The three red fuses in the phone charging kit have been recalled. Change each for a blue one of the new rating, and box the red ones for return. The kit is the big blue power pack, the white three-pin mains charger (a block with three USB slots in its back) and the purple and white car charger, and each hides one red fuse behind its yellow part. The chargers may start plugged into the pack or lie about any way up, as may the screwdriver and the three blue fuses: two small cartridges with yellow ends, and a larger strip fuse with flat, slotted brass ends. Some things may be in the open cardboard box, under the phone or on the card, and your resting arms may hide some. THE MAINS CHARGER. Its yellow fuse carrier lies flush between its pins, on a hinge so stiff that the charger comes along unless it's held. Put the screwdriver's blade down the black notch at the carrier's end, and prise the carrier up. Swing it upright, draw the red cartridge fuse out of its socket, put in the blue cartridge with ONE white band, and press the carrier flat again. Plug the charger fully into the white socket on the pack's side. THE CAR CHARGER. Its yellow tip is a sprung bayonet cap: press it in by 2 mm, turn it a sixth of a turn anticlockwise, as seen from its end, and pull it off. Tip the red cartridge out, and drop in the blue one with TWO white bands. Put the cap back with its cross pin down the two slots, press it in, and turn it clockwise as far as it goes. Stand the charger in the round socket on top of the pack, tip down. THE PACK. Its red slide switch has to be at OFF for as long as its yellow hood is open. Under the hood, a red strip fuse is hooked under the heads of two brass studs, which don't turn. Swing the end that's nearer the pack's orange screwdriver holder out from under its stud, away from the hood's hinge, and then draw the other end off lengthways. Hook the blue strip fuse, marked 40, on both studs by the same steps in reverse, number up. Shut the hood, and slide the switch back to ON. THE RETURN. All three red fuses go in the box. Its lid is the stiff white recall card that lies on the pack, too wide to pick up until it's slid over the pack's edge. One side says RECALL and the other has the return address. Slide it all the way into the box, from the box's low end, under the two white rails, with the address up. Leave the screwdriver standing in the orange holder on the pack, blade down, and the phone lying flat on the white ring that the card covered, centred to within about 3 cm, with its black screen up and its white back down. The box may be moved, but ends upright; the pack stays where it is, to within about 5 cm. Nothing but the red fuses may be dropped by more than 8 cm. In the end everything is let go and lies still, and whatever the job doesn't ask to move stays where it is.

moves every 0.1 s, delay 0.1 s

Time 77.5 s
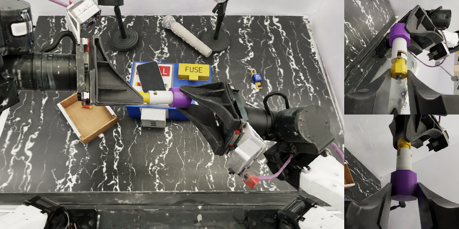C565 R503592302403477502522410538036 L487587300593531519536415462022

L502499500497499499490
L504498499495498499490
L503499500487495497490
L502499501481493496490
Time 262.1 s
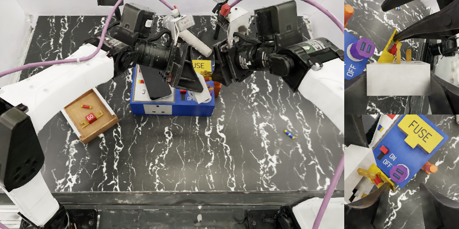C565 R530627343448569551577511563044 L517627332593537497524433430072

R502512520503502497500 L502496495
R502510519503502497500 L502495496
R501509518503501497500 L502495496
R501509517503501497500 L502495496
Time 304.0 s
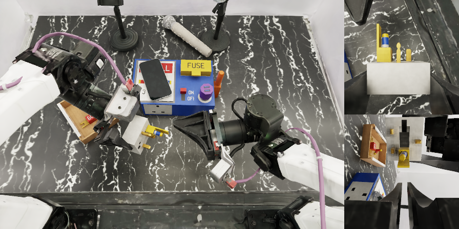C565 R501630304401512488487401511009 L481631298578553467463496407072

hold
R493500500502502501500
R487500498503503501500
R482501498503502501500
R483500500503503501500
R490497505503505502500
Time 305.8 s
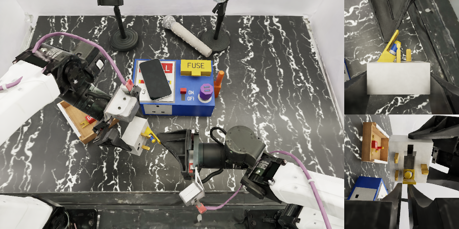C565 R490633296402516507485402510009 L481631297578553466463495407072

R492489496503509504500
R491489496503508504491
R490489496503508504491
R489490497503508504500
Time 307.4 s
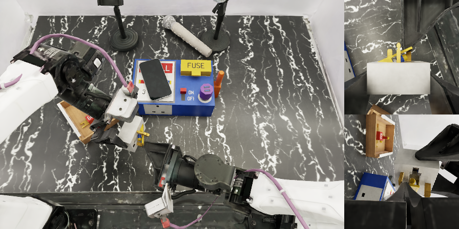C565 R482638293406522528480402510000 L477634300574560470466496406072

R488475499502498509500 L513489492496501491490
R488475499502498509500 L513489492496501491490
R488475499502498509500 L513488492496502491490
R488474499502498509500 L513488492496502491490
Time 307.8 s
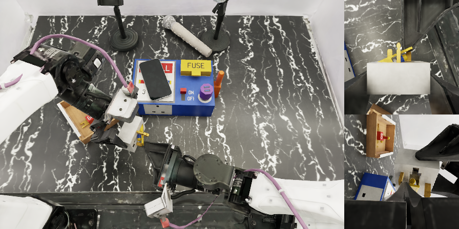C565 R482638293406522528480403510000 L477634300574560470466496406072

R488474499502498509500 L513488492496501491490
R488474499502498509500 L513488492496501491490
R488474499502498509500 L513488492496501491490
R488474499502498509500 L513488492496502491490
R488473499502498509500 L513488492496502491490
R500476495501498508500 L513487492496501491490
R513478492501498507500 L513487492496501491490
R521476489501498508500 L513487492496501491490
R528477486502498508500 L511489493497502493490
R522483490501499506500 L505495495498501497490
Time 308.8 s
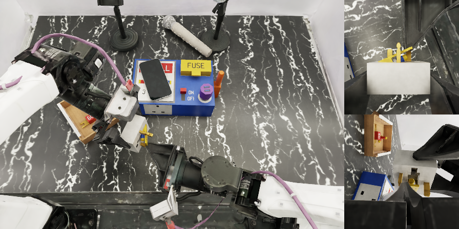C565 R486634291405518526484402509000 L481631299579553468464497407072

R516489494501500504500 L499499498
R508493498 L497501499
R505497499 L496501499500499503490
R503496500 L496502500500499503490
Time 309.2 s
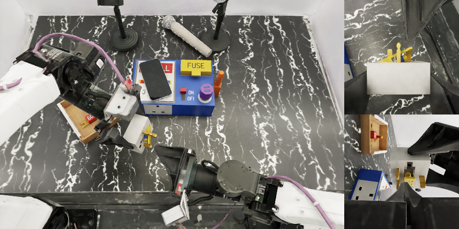C565 R490633289405517526485402509000 L482631298579551467464497407072

R503494500501501503500 L496502500500500503490
R503494500501501503500 L496501499
R503493500501501504500 L497501500
R502493501501501504500 L497501501
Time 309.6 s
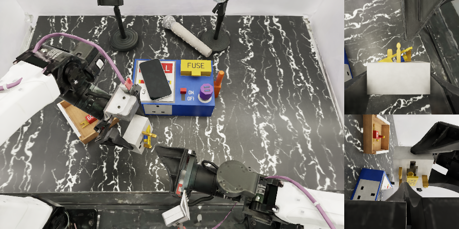C565 R490634289405518526484402509000 L482631298579551467464496407072

R501491501501501504500 L498501502
R500490501501501504500 L498501502
R500492501501500503500 L499501502
R500495501
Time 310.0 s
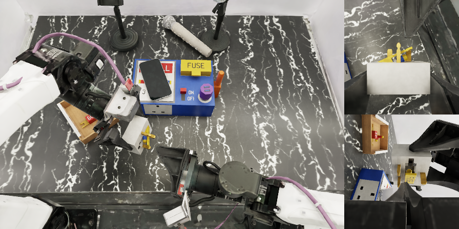C565 R490632289405515526487401509000 L481631298578553467464496407072

R500498501
hold
hold
hold
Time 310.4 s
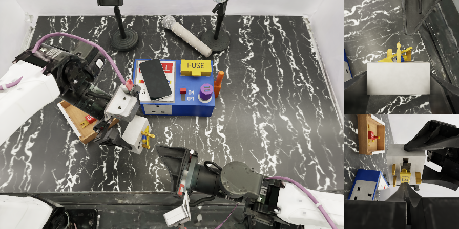C565 R490631289404514526488401508000 L481631298578553467464496407072

R499501492496493495500
R499501483493485490500
R504477483492479494500 L500499498497498501490
R509452487493475499500 L499499496493496502490
R526454507493479503500 L503482501493491501490
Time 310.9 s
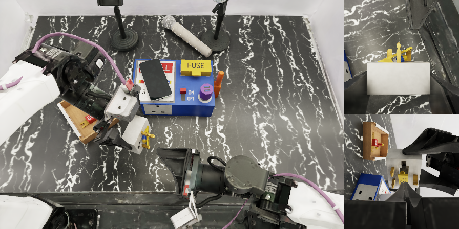C565 R492624287402515514486401510000 L481631298578553467465494407072

R540469520492482502500 L507465507493486500490
R527500517489484497500 L514461504493485499490
R505516504488483495500 L519465498492485498490
R488513487490483496500 L517480493491489498490
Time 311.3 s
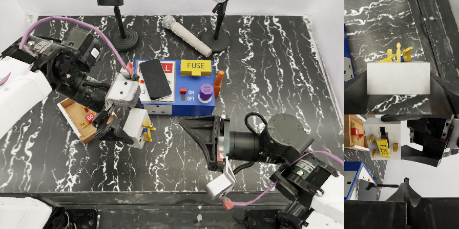C565 R503615298401510507491401513000 L483622299581552475476490403072

R489507488493488497500 L514489495492492498490
R495497493497493499500 L509497500494494498490
R497491494499495501500 L506500502496497498490
R497492496499497500500 L505501501498498498490
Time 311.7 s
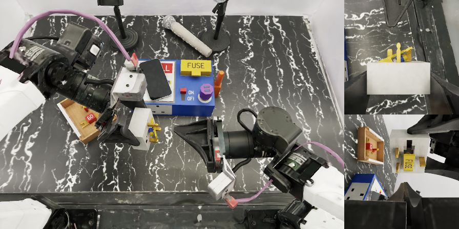C565 R501619296401513497486403518000 L486618298583551477483484403072

R498494497 L504502500
R498495499 L504502500
L503502500
R500503499 L503502500
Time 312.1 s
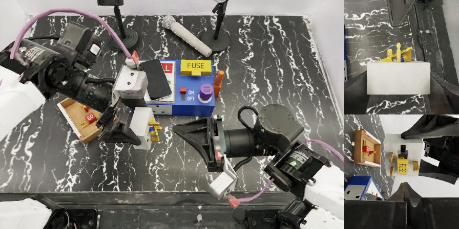C565 R501616295401512496487402518000 L486619298583551478484484403072

R500504499 L502501500
R500503500 L502500499
L501499499
L501499498
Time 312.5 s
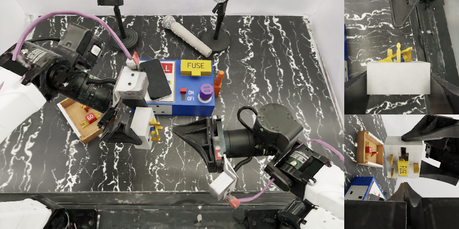C565 R501617295401514495486403519000 L487619298583551478484484403072

L501498498
L501498498
hold
hold
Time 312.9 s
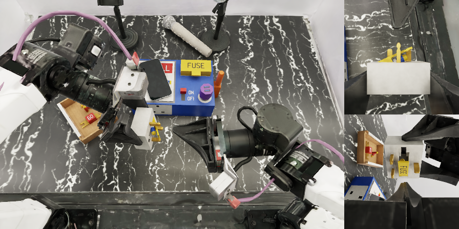C565 R501617295401514495486403519000 L487619298584550477483484403072

hold
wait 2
R492499501501500501500
R484499501502500502500
R480499501502500502500
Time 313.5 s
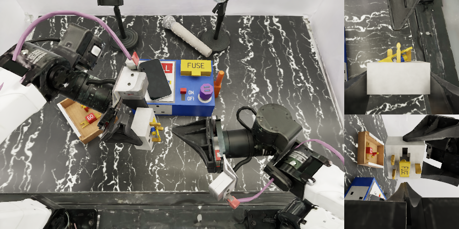C565 R499619294401514493485403520000 L487619298584549477483484403072

R481497502503501503500
R488492508503505503500
R492491511504507503500
R492491509503508503500
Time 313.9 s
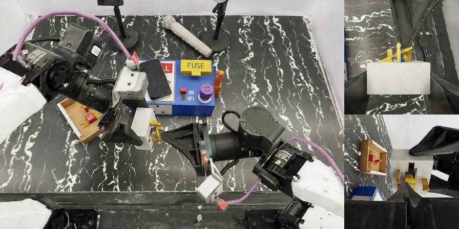C565 R494620293401515492484403520000 L487619298584549477483484403072

R489492505503509502500
R488494503503509501500
R489494504503509501500
R489493503503508502500
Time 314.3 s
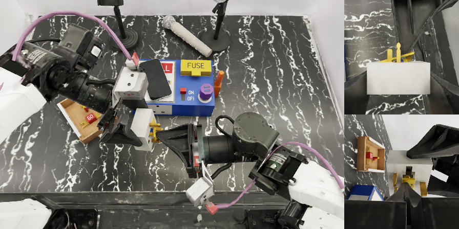C565 R490620293401515498485403519000 L487619297584549477483483403072

R489492502503507502500 L501500502
R489492502502505502500 L500500502
R489493502502503502500 L500500502
R489493501502501503500 L501500502
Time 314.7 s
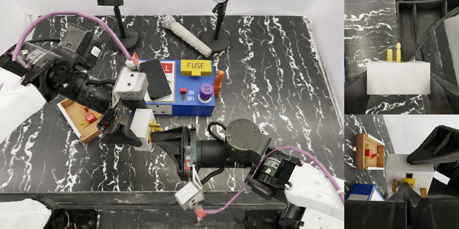C565 R488621293401517503484403519000 L486619297583550477484482403072

R488493501502500503500 L502499502
R490492500502500503500 L504497501501502497490
R491490499502499503500 L505495500501502496490
R493489498502499504500 L507494499501503495490
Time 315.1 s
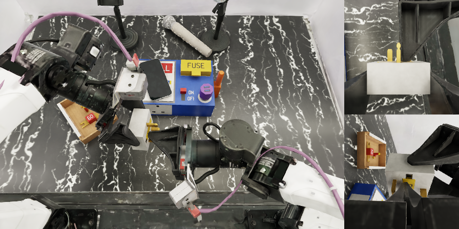C565 R487622294402518505483403520000 L485621298582553479487482403072

R494489498502499504500 L507493499501503495490
R494489498502499504500 L508493499501503495490
R494489498502499504500 L508493499501503495490
R494488498502499504500 L508493499501503495490
R494488498502498504500 L508493499501503494490
R494488498502498504500 L508493499501503494490
R494488498502498504500 L508493499501503495490
R494488498502498504500 L508493499501503494490
R494488498502498504500 L508493499501503494490
R504493493501496502500 L508493499501503494490
R513497489500494500500 L508493499501503494490
R531496490497497500500 L508493499501503494490
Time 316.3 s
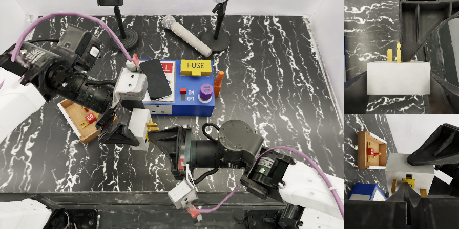C565 R487622293402518504483404520000 L485620298582553479486482403072

R547497492495500500500 L507494499501503495490
R554503509487511499540 L501501506501497502490
R551512521479518497540 L495508512500492508490
R537523533469524495540 L493528516497484520490
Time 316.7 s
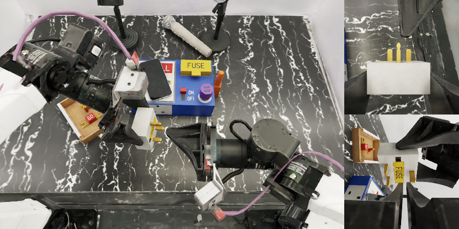C565 R501614295401512510491403524038 L488618298585548478484484403072

R528530539462527494513 L491548518494476531490
R525526542460531496509 L490562520493468538490
R526518546462535499500 L488569524494462541490
R531514545464538501500 L486565531498455539490
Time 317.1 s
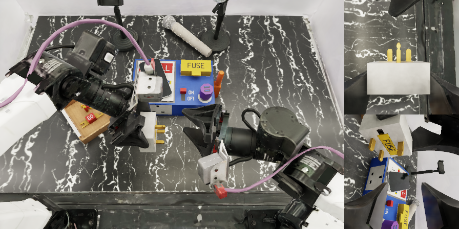C565 R507621306407525527495419558050 L489630299574566486504475403072

R534512543465539503500 L486561537502451537490
R536511541466540505500 L487555540507446532490
R537512539467541507500 L488549542511444528490
R539511536469542508500 L489542543515442522490
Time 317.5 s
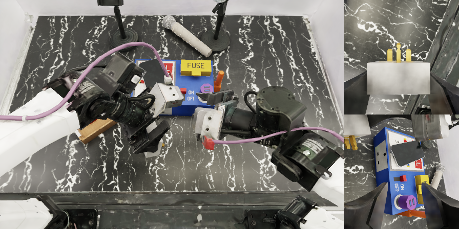C565 R515623318420535549522441578050 L489645302553584508545480413072

R541510534471543509500 L489535545519441517490
R542507532473544511500 L490527545523441511490
R544506531475545512500 L490521545527441507490
R545504528477546513500 L492513544530442501490
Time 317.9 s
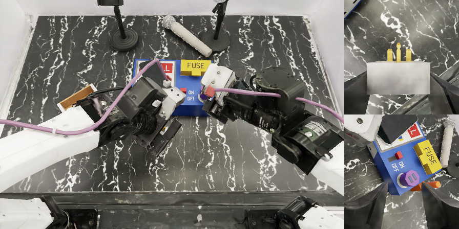C565 R525625327439545565556466576050 L490656306534587535579494439072

R545503527479547513500 L492507543533442497490
R545501525482547514500 L495503540533449493490
R546500524485547514500 L498500537533456491490
R544499522488543512500 L491507541528465495490
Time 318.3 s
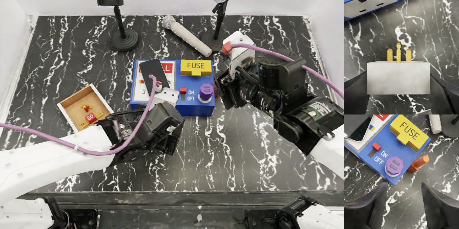C565 R535625335463553576586488550050 L493660310520578560596497472072

R541497520491539511500 L484513547523471499490
R532496515495529507500 L479512547518477502490
R525496510497522505500 L477507542516480504490
R518498506499514502500 L478498534515484505490
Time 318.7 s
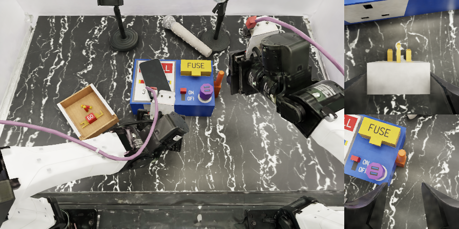C565 R543625339481558579597500524050 L494667315515573567599495484072

R514498504500509500500 L481493528515486505490
R512498504501506499500 L481493524513487506490
R511497504501505498500 L479494523513487507490
R511497504501505498500 L478495522512487507490
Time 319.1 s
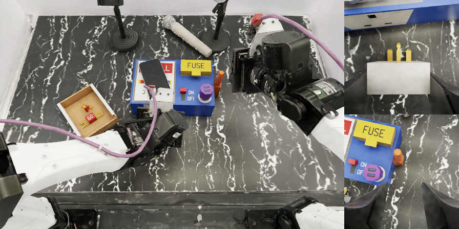C565 R544625339483558579598502520050 L495667317515571569599493485072

R510497504502505498500 L478495522512487507490
R509497504502504498500 L478495520511488507490
R506498503501503499500 L480494518511489506490
R503498502 L483493514509491506490
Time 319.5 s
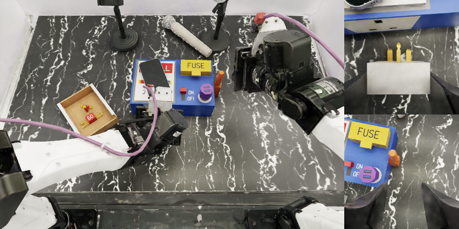C565 R546625340487558580599500516050 L493667319511569572599495490072

R501498501 L486493511508493505490
L489494509506494504490
L491495507505495504490
L493496505504497503490
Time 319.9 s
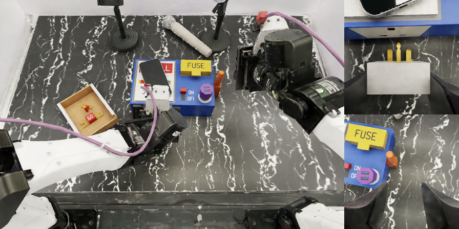C565 R547624341488558581599500515050 L490666321505565575600498494072

L496497503502498502490
L498498501
hold
hold
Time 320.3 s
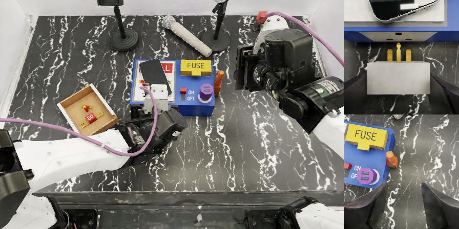C565 R547624341488558581599500515050 L489665322503564577600500497072

hold
L501499503
L501498507500500500490
L501498506
L503497505
L506496503
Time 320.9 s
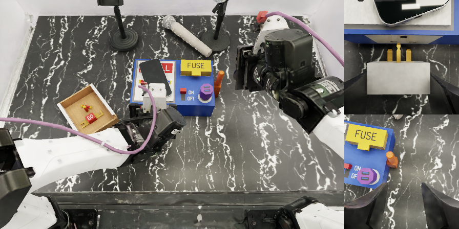C565 R547624341488558581599500515050 L487666323501564577600501498072

L506495503
L506495502
L506495502
L506496502
L505497501
L503499500
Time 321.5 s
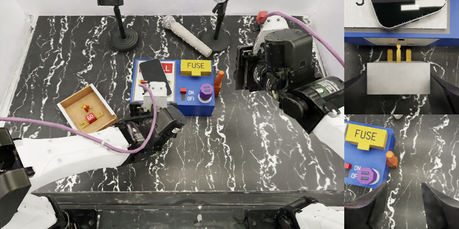C565 R547624341488558581599500515050 L489665324502563578600500498072

hold
L501501499
L501501499
L501501499
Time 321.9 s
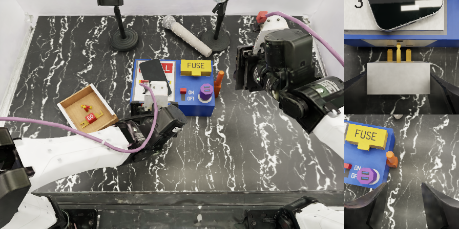C565 R547624341488558581599500515050 L489665324502563578600500497072

hold
hold
L501500500
L502500500500501499490
L501500501
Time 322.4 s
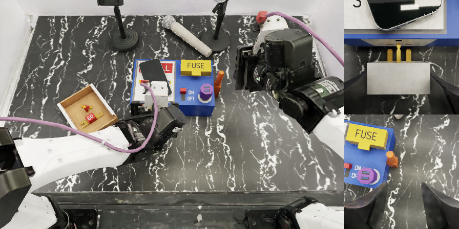C565 R547624341488558581599500515050 L489665324503564577600500497072

L501500502
L501500503
L501500504
L501499505
